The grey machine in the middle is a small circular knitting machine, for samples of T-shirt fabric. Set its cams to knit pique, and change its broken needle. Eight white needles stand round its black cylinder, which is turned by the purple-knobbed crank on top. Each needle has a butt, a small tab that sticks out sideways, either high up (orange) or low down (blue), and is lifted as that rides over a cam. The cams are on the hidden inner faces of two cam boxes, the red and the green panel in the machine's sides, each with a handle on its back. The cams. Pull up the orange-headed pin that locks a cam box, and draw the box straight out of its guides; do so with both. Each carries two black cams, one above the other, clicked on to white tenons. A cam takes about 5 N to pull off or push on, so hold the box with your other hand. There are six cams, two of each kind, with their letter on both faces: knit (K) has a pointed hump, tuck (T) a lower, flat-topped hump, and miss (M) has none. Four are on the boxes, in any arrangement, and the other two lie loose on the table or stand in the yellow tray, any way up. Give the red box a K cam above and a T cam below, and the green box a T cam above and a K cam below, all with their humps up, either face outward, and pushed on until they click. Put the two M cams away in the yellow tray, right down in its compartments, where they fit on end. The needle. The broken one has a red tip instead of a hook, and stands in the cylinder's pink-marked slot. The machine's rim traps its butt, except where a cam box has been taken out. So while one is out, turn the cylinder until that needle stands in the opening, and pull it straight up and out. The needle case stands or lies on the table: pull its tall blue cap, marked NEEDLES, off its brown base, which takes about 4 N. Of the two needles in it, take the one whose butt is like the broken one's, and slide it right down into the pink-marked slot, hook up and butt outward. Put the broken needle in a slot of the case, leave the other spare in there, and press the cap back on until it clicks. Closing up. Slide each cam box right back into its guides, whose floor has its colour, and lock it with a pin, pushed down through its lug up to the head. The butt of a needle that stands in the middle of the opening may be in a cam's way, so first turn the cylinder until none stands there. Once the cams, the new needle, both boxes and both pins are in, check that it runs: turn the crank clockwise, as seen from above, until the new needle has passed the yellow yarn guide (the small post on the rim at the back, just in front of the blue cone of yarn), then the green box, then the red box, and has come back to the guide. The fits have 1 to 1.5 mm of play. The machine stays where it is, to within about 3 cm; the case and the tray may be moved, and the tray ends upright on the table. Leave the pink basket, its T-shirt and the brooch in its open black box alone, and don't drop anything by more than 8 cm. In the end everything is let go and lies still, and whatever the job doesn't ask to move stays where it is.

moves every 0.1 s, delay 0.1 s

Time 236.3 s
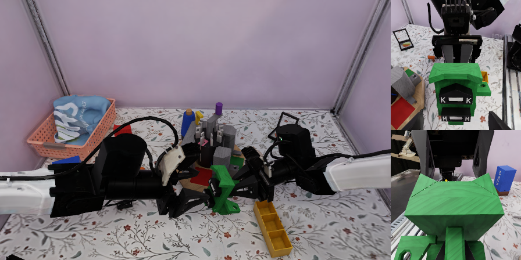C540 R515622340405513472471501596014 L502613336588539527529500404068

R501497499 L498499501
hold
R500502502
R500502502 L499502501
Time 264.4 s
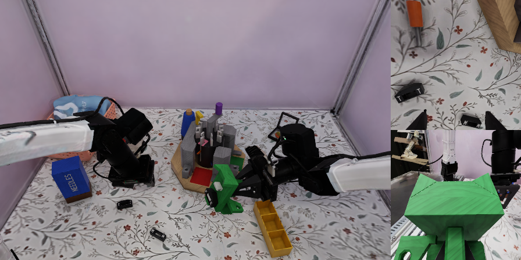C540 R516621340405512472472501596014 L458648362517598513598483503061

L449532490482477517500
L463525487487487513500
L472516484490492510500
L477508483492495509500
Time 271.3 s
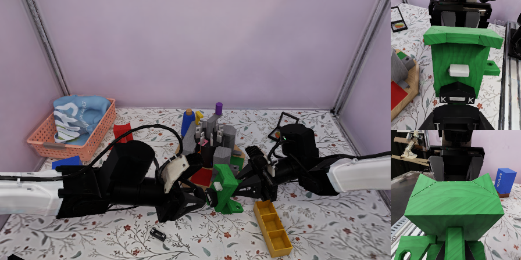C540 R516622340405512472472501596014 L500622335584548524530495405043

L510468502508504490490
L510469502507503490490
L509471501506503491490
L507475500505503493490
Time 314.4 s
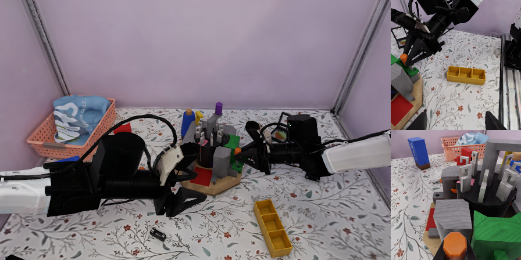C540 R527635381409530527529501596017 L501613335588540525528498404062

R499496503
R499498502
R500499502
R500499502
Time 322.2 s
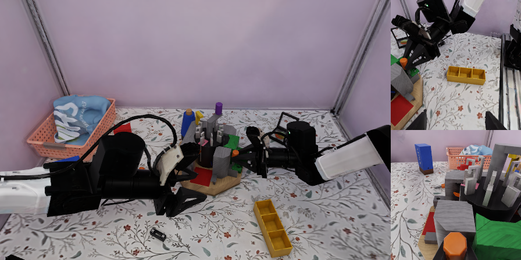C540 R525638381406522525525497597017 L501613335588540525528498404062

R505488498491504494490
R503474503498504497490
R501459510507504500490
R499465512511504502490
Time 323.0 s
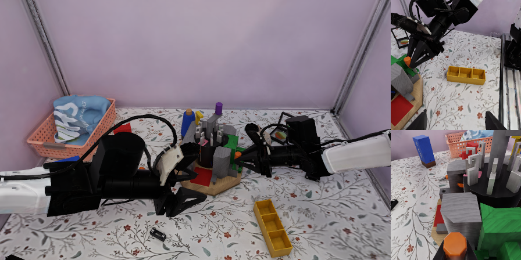C540 R527637378408532523527509596017 L501613335588540525528498404062

R498487511512502504490
R498485511512502504490
R497482511513502504490
R497481512513502504490
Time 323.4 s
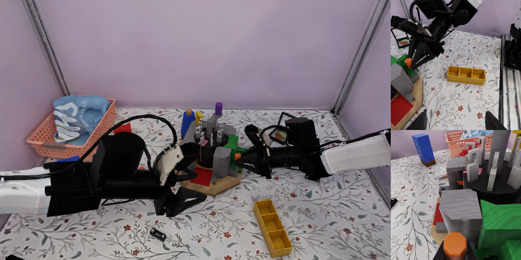C540 R527639378408532523527510596017 L501613335588540525528498404062

R498481512513502504490
R498482511512502504490
R498484510511502503490
R498485509510502503490
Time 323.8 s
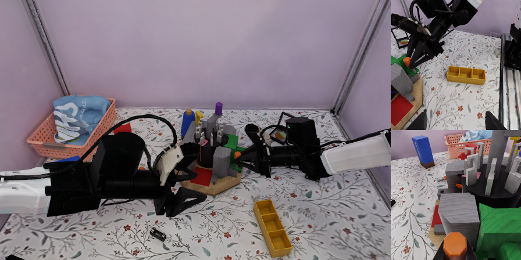C540 R527637380408530525528506596017 L501613335588540525528498404062

R498487507508501503490
R498490503505500502490
R499494501503499501490
R499497499
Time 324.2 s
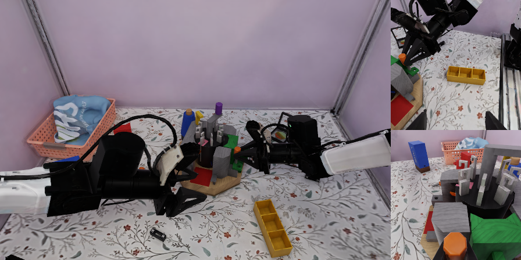C540 R527635381408527528529500596017 L501613335588540525528498404062

R499498499
R499499499
R499499499
R499499499
R499499499
R499499499
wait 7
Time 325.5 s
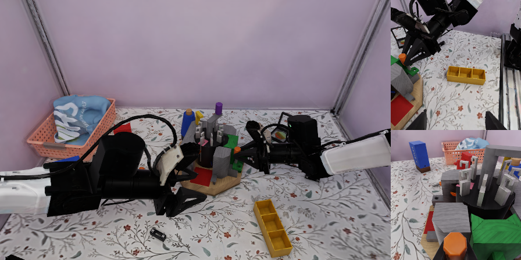C540 R527635381408527528529500596017 L501613335588540525528498404062

R500498500
R500498500
R499500500
R498503500502499499490
R498504500
R497505500
R498507501
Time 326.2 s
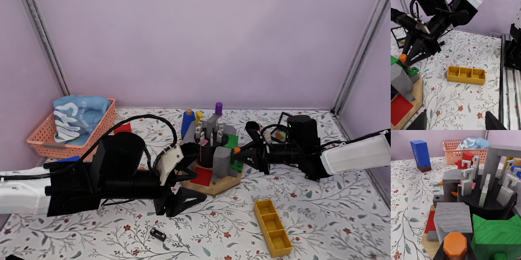C540 R526635381408527527528499596017 L501613335588540525528498404062

R499509501
R500512501
R500515501
R500514501
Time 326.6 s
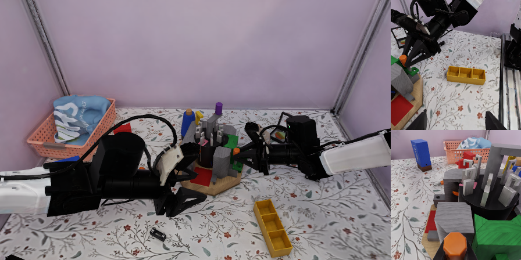C540 R526636381408527527527499596017 L501613335588540525528498404062

R500512500
R500510500
R501509499
R501509499
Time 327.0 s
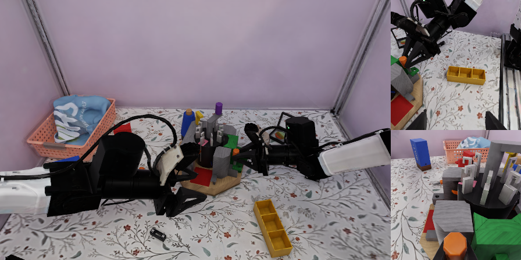C540 R526636381408527527527498596017 L501613335588540525528498404062

R501510499
R501510498
R501509498
R501506498
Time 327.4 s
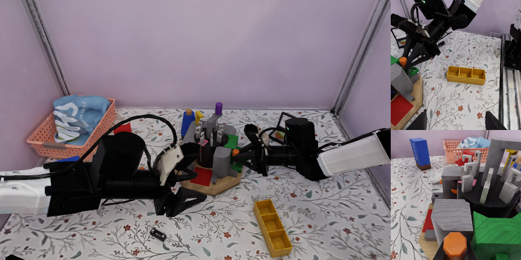C540 R526638381407527527527498596017 L501613335588540525528498404062

R501504499
R501504499
R501504499498501498490
R501504499498501498490
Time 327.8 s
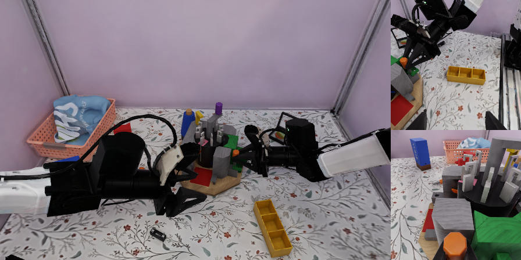C540 R526638381407526527527497596017 L501613335588540525528498404062

R501504499497501498490
R501504499497501499490
R501504499497501499490
R501504499497501499490
R501504500497501499490
R501504500
R501504499
R501504499
R501503499
R501503499
R500500498
R500496498
R502494497495500497490
R505492496492501496490
R504474501497501499490
R503456507504501502490
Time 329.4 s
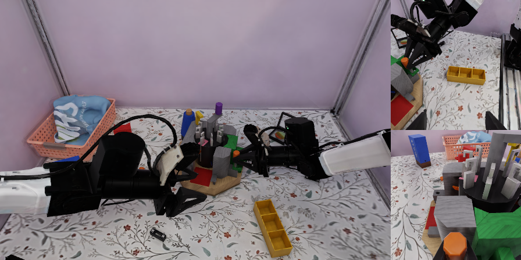C540 R527638379409533526529503596017 L501613335588540525528498404062

R501462510507500504490
R499468513511500505490
R497479511511499505490
R498487510510499505490
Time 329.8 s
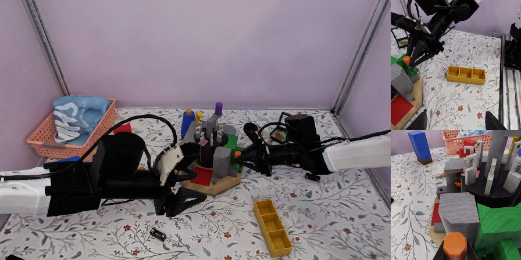C540 R527637379410536525530507595017 L501613335588540525528498404062

R498487510510499505490
R498486510510499505490
R497483510510499505490
R497480511511499506490
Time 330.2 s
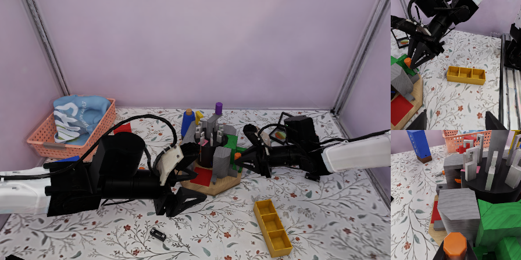C540 R527639378410537525530508595017 L501613335588540525528498404062

R497480511511499506490
R498480511511499506490
R497481510511499505490
R498481510510499505490
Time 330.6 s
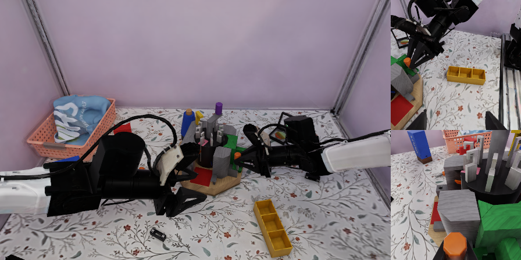C540 R527638379410535525529507595017 L501613335588540525528498404062

R499483509509500504490
R499486507507500503490
R497490503505499503490
R497493501503499502490
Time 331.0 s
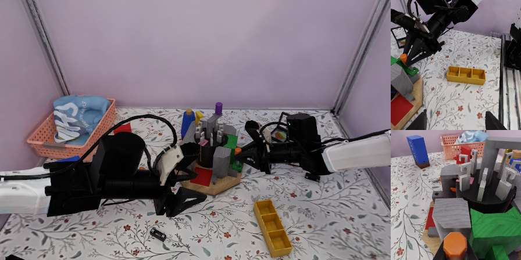C540 R527635381409531528530501595017 L501613335588540525528498404062

R498495500
R499498499
hold
hold
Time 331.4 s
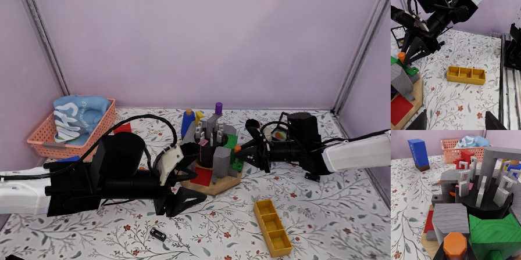C540 R527634381409529528529500596017 L501613335588540525528498404062

R497493496500498500490
R495486494501496501490
R507486493501496502490
R520487493502497503490
R530491491503498503490
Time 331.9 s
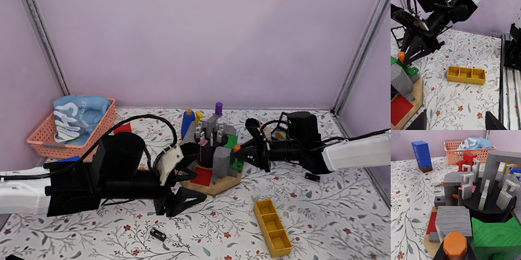C540 R527632381407528525526501597017 L501613335588540525528498404062

R537496490503499503490
R534505494503500502490
R529511500504500501490
R520517507504500500490
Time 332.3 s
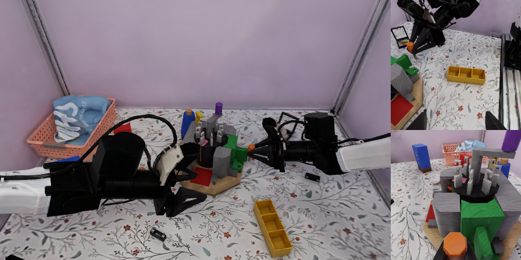C540 R539632381407525528529500596017 L501613335588540525528498404062

R514526512
R509535515499500499490
R508535519497501499490
R500519517
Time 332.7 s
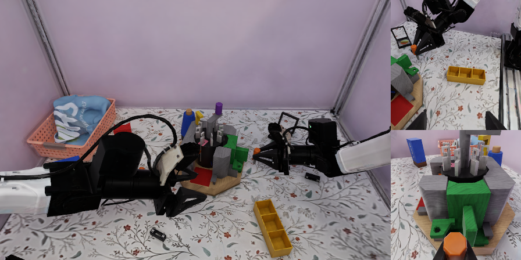C540 R543643385408526528530503595017 L501613335588540525528498404062

R491506512503499500490
R490499505504498500490
R493498503503499500490
R495500501
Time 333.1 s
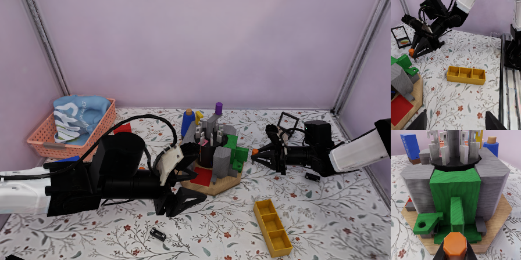C540 R542644389407525528530501596017 L501613335588540525528498404062

R497501501
R497502500
R497502500
R497502500
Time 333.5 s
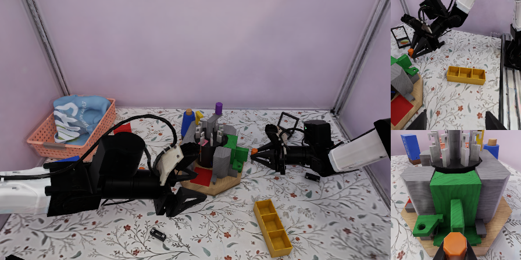C540 R541644389407525528529501596017 L501613335588540525528498404062

R498501501
hold
R501500502
hold
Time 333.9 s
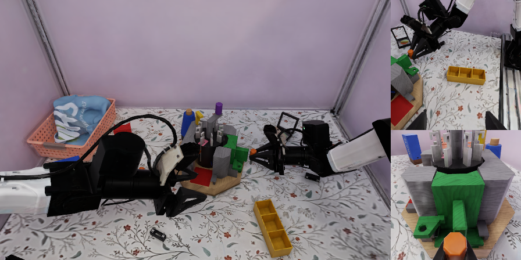C540 R541644389407525528529501596017 L501613335588540525528498404062

hold
hold
R498501502
R496500504
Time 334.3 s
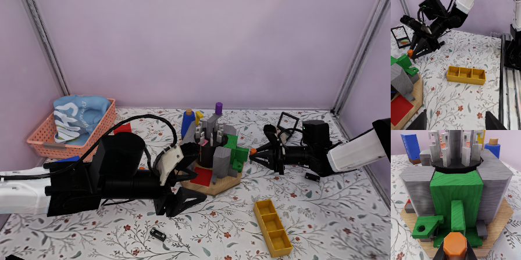C540 R541644389408525528529501596017 L501613335588540525528498404062

R495500504499501500490
R493500503
R492501502
R493501502
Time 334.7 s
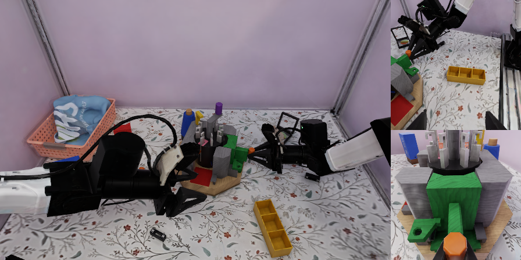C540 R539644390408526529530500595017 L501613335588540525528498404062

R492501502
R491500502499499500490
R492499501
R494499501
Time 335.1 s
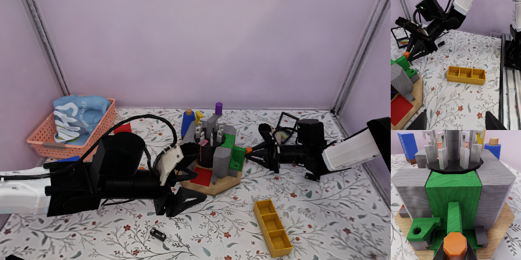C540 R537644391408526529529500596017 L501613335588540525528498404062

R497501499
R500500500500500500490
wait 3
R510503494497500500490
R521506489494500500490
R521494484493500499490
R518481479493500499490
